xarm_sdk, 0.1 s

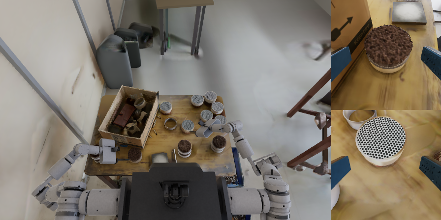R 555 -192 94, 43 46 -78, 70 -72 -3, 94. L 371 296 89, 16 -76 -63, -98 -20 0, 94. Camera -121 28 1362, 55 0 -84, -1 -100 -1
right.set_servo_cartesian([555.3, -191.7, 94.0, -177.7, -38.9, 42.7])
right.set_gripper_position(850)
left.set_servo_cartesian([371.0, 296.4, 89.4, -179.6, -50.7, -78.7])
left.set_gripper_position(850)

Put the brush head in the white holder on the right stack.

right.set_servo_cartesian([561.0, -175.3, 89.6, -180.0, -42.1, 46.1])
left.set_servo_cartesian([371.1, 296.3, 89.6, -179.7, -50.7, -78.7])
